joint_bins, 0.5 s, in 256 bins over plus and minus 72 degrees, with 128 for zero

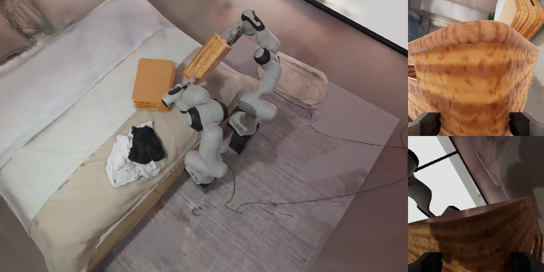R joints -69 -23 -134 -125 -116 104 -57, -494 151 721, -6 98 -18, -49 -19 -85, 62. L joints 106 68 50 -60 24 58 5, -506 560 735, 12 -99 -6, -26 3 -97, 63. Camera 184 -469 2010, -24 26 -94, 74 67 0

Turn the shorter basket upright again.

127 124 131 134 141 126 150 200 136 133 132 143 112 121 98 200
